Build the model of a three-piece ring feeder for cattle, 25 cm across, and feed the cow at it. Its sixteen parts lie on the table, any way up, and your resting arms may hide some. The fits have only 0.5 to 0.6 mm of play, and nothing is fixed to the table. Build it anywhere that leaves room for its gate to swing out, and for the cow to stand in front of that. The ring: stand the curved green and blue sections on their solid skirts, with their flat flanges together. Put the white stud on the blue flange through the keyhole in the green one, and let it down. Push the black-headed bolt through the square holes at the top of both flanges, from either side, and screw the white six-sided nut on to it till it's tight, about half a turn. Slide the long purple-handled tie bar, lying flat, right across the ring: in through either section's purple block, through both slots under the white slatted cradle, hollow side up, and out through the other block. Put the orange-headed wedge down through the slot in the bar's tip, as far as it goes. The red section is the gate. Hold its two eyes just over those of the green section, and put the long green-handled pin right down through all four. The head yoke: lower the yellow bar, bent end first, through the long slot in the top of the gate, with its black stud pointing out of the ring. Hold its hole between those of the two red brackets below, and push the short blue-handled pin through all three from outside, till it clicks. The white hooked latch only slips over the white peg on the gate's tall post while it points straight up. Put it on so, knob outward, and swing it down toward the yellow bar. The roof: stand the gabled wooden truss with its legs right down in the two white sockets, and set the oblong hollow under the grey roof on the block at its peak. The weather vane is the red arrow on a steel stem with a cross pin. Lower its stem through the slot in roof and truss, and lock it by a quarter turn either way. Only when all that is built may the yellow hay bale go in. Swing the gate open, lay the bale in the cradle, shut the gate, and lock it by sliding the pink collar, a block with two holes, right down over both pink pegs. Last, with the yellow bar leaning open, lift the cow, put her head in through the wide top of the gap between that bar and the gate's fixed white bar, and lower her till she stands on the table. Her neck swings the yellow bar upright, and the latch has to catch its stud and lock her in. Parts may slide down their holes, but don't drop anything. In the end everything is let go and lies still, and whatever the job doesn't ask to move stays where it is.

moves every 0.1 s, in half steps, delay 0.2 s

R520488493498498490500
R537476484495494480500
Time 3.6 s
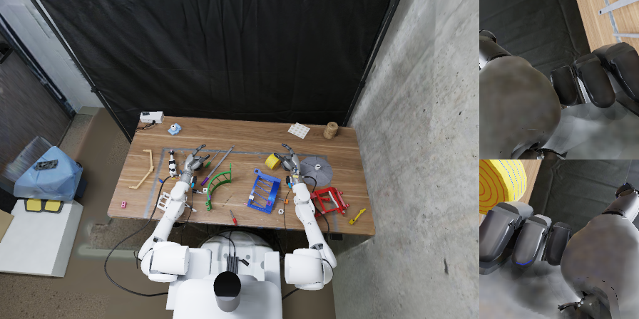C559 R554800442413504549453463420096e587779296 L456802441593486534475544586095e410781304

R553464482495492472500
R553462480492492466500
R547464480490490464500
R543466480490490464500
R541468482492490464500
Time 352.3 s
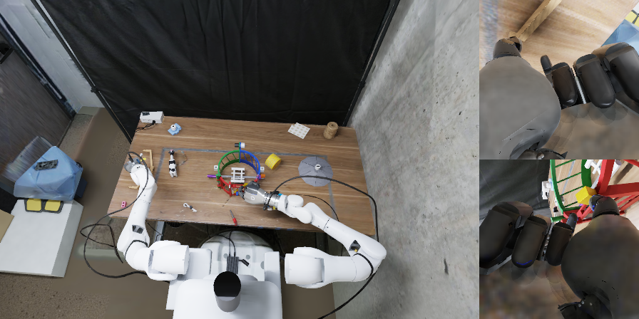C559 R509802387485547587593538496027e618745294 L364827427507600499413506550034e393766311

R503490486e503500482
R503490488
R503490488
R502492490
R502494494
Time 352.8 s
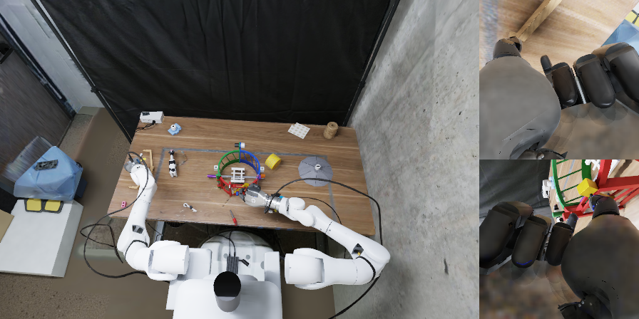C559 R510800384485547587593538496027e619743291 L364827427507600499413506550034e393766311

hold
hold
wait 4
R500500500500500500507
R500500500500500500507
hold
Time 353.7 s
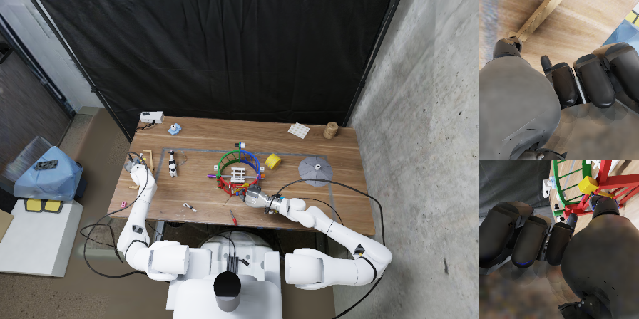C559 R510799383485546587593538496030e620742290 L364827427507600499413506550034e393766311

hold
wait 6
R492498504496504504500e496508504
R475492517487516515500e488528511
R451488528473526529500e475550523
R425490525462530538500e464566536
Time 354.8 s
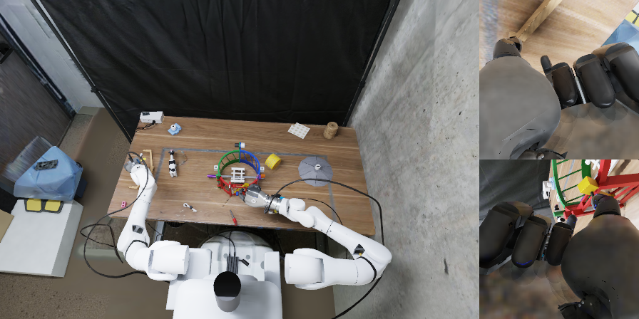C559 R508799385488550586591541489033e618745292 L364827427507600499413506550034e393766311

R407504514452530536500e452572546
R391512489445522533500e444568555
R386516467447512526500e444556555
R402516458457504516500e452540548
R434510467472500509500e467524534
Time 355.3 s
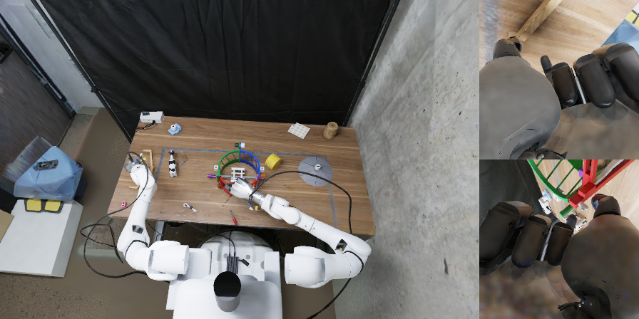C559 R487800385487579560569550448033e609758300 L364827427507600499413506550034e393766311

R471502485488500505500e485508517
R494502498
hold
hold
hold
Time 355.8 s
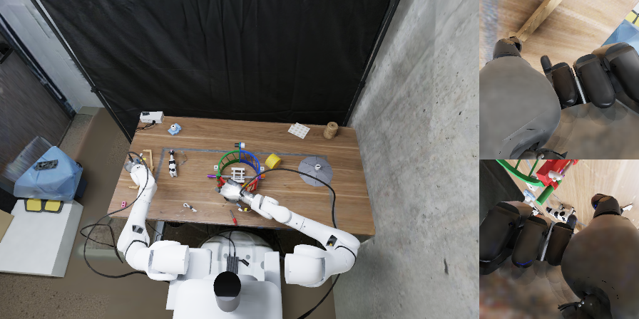C559 R479802381484586549567546442033e603763306 L364827427507600499413506550034e393766311

R490500502496502504500e494504504
R470502507485508515500e478516511
R444506511469516527500e461532516
R424514511456522536500e443542521
R412528508448526538500e429546523
R408544500444528535500e421544526
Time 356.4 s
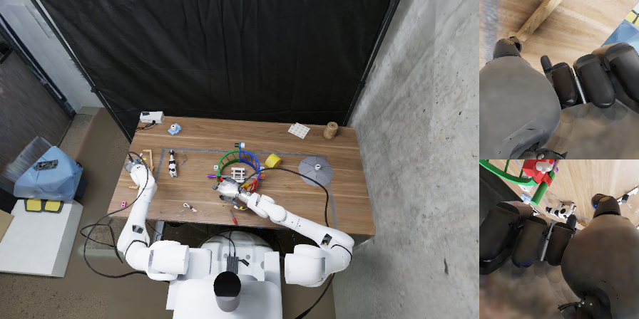C559 R469803383473591533552542426033e596768308 L364827427507600499413506550034e393766311

R407556486443524527500e419538524
R415558476447520518500e423532520
R433548473458514512500e437522515
R457530480476508505500e460512508
R482512493492504502500e484504505
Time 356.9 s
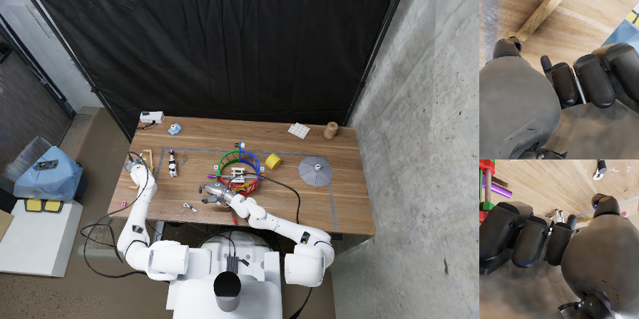C559 R449815380456590497528510404033e580776313 L364827427507600499413506550034e393766311

R496502498
hold
hold
hold
hold
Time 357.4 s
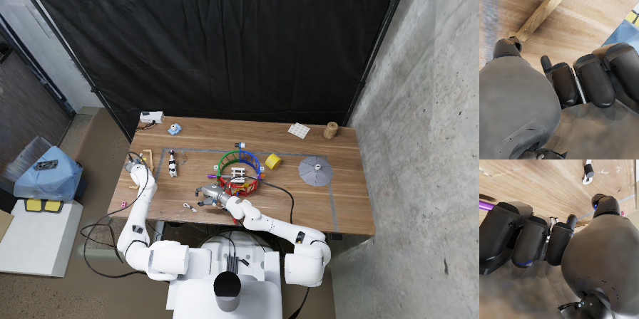C559 R446817379455589494526507404033e576777314 L364827427507600499413506550034e393766311

R492508500494502502500e492502502
R480524499486506507500e478508499
R478528501486506507500e476510497
R488520499492504504500e486508495
R496506498
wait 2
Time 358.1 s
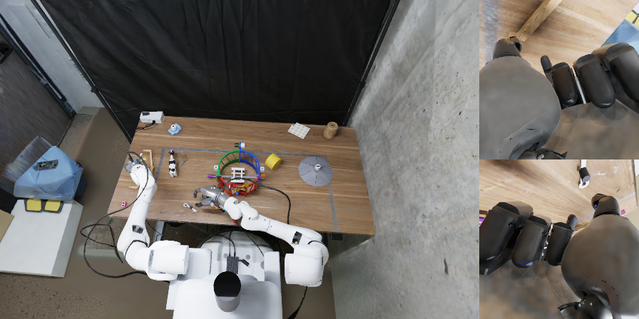C559 R443821378451587489522500403033e573779314 L364827427507600499413506550034e393766311

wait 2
R494508500
R490516498
R490522496
R492520494
R492516494
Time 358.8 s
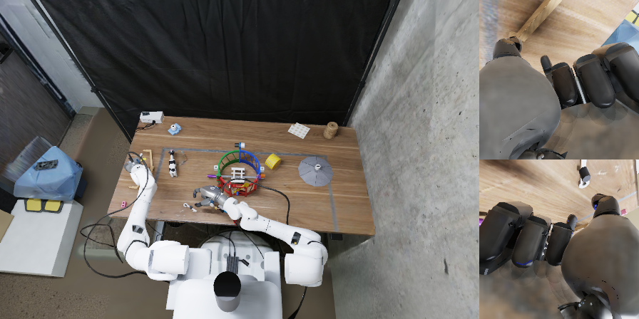C559 R442823379451586489522501402033e572779313 L364827427507600499413506550034e393766311

R492516496
R492518496
R492516496
R496510496
R498504496
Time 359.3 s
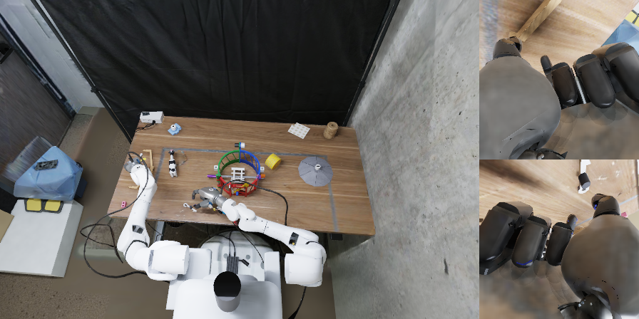C559 R440826378451586489522501402033e570780313 L364827427507600499413506550034e393766311

hold
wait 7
R492516496
R482532495498502498500
R480540491
R482534491
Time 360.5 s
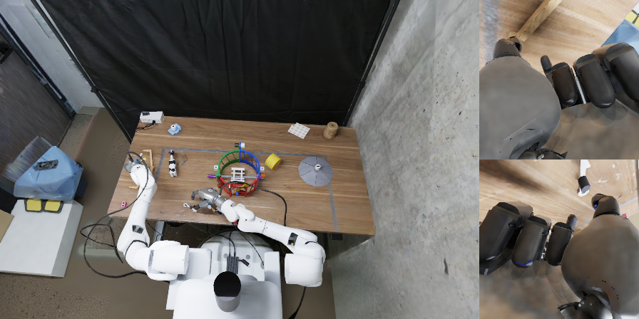C559 R438829378451587489522500402033e568780313 L364827427507600499413506550034e393766311

R488526495
R490520496
R490516498
R490516498
R492514496
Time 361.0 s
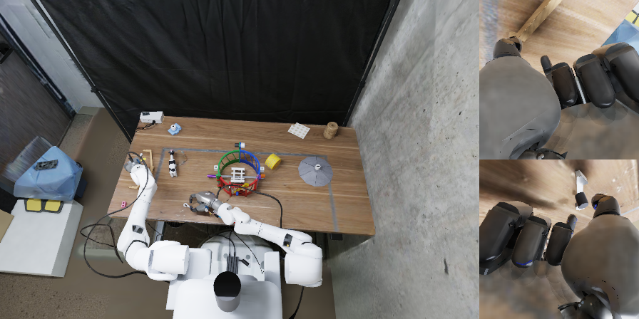C559 R435836376452587489521499402033e563782312 L364827427507600499413506550034e393766311

R494512496
R494512498
R494512498
R496506498500500500465
R498502498500500500465
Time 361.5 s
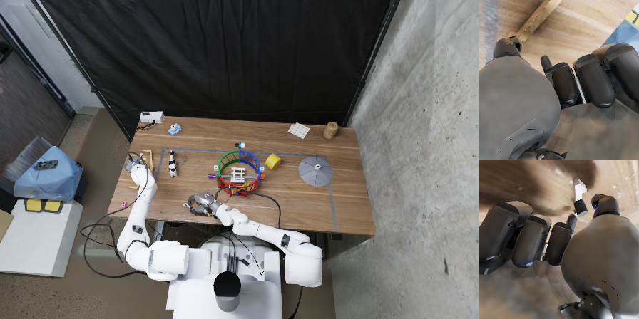C559 R433839376452587489521499402033e561782312 L364827427507600499413506550034e393766311

R498500500500500500491
R500500502500500500491
R500500502500500500491
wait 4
R508470502
R516442501500500498491
R524432507508488490491
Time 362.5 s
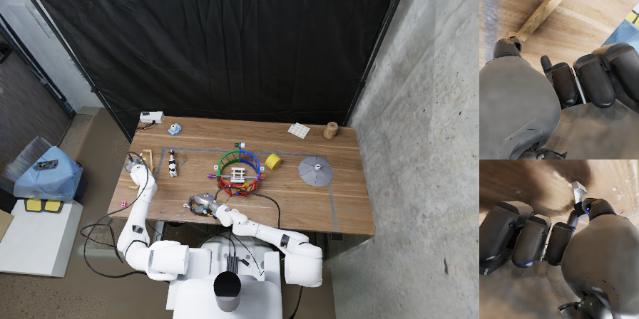C559 R434838375452587488521498402011e562781313 L364827427507600499413506550034e393766311

R532442509515478479491
R537456510517474475491
R534462504517474475491
R530466505517474475491
R528468505517474475491
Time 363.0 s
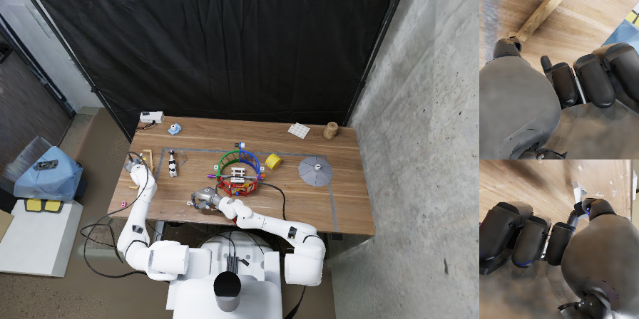C559 R441827376469595490537502407011e570774322 L364827427507600499413506550034e393766311

R526470505517472473491
R526472505517472473491
R526474505517474475491
R526476505515474475491
R524476503515474473491
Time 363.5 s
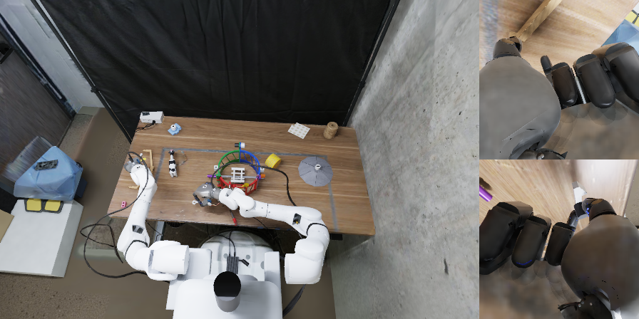C559 R448821377493600499558503419011e573763334 L364827427507600499413506550034e393766311

R524474505517472473491
R520474503517472475491
R522478505517474475491
R522478503517474473491
R522478503515472473491
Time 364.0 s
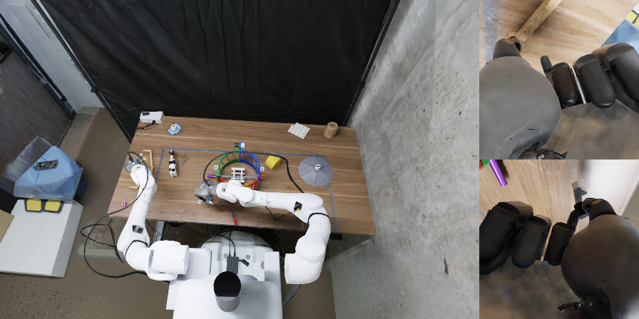C559 R455816377515598512575496434011e573751344 L364827427507600499413506550034e393766311

R520478503515472473491
R522480507517474473491
R522480505517474475491
R522480505515474473491
R524480505517474473491
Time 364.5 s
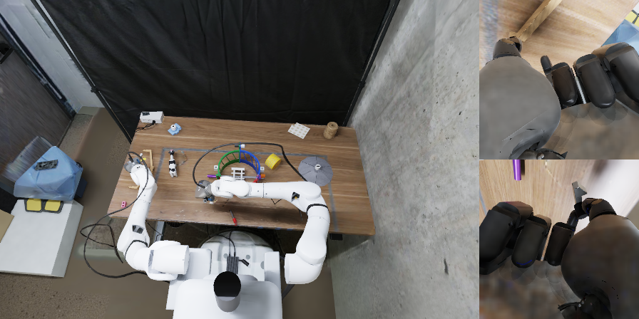C559 R461812377532590530587485453011e568739351 L364827427507600499413506550034e393766311

R522478505517474473491
R524480503515474473491
R522480503515474473491
R526480505515474473491
R526478505515474473491
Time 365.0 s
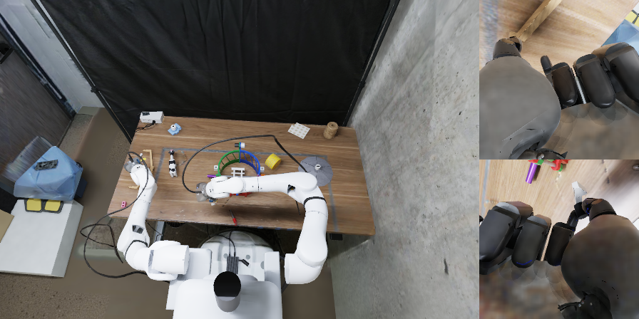C559 R467807378543575550590468470011e563728356 L364827427507600499413506550034e393766311

R526478505517474473491e475438513
R526478505517472475491e472432511
R532476505517472473491
R532476505515474473491
R532476503515474473491
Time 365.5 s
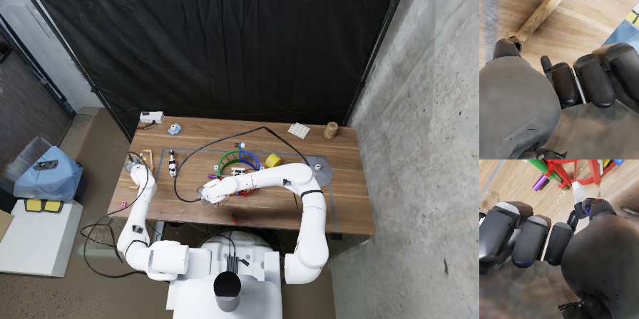C559 R474802378544557569586451485011e556715359 L364827427507600499413506550034e393766311

R534474502515474473491e476432501
R532476503513478477491e478426497
R534474508513480479491
R529484511507488488491
R516492509504494494491
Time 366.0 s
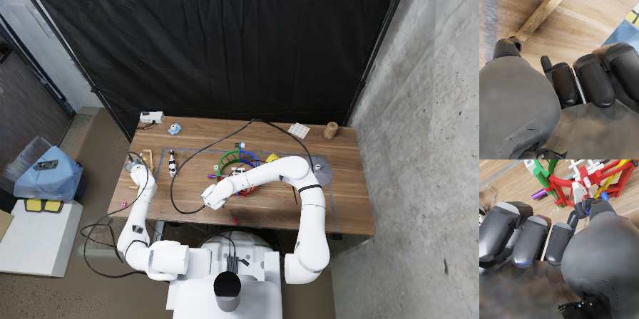C559 R482796379539540583576435495011e552703359 L364827427507600499413506550034e393766311

R513496511e498464496
R512496509e496460494
R515492513504498496491
R508496508
hold
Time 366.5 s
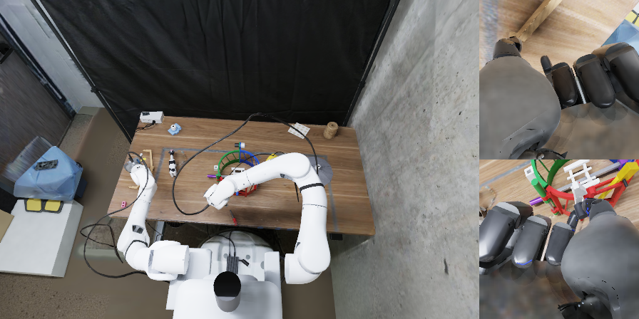C559 R485795382538537585574433496011e552696358 L364827427507600499413506550034e393766311

hold
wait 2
R504504502498502498491
R508506506
R506504506
R504502502
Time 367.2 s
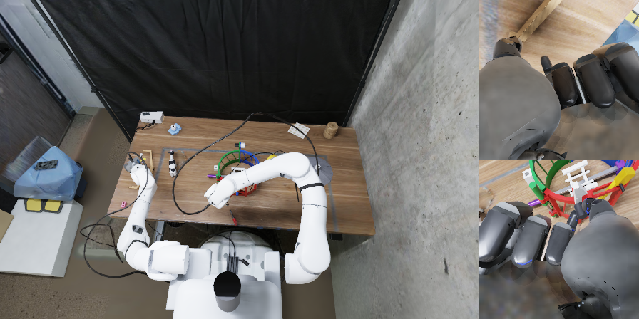C559 R486795383539537584573432496011e551695358 L364827427507600499413506550034e393766311

hold
hold
R500502504500502500491
R498502510502502498491
R499502512
R500502510
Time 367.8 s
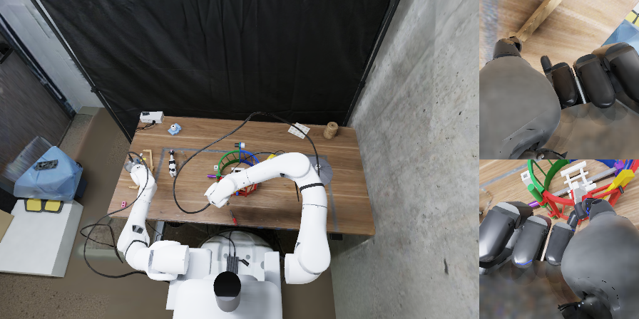C559 R486795384540536584573432495011e551695358 L364827427507600499413506550035e393766311

R503502512e496486496
R501502512e496484496
R502498510
R502500506
hold
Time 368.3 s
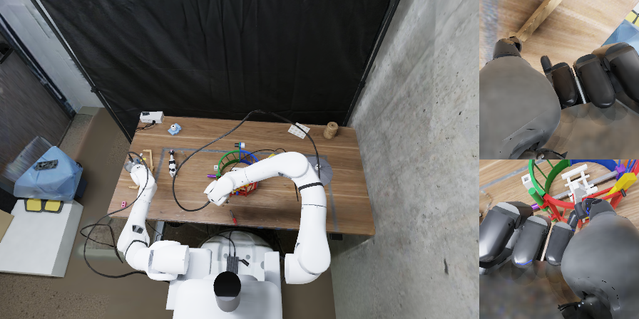C559 R486796386540536584572431495011e549694357 L364827427507600499413506550035e393766311

hold
R500498504
R500496504
R496498504500500492491
R492500502499500482491
R492502502499500488491
R496502502500500500491
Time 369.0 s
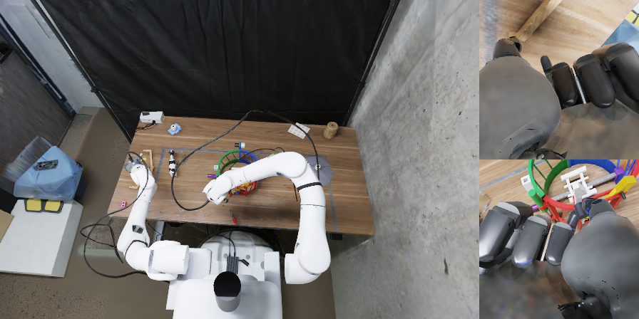C559 R486795387542534584568427495011e549693357 L364827427507600499413506550035e393766311

R504502502501500514491e532490503
R508504498501500524491e560492503
R512504497501500522491
R512504491499500516491
R510504492498500502491
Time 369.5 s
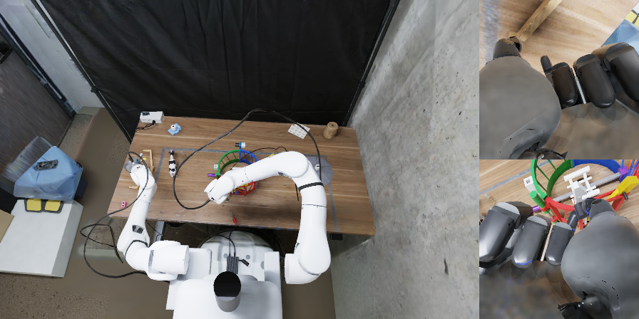C559 R486795388538537585576435494011e550692357 L364827427507600499413506550035e393766311

R506504494498500490491
R498502494497500478491
R494502496497500474491
R492500498499500482491
R494498500500500490491
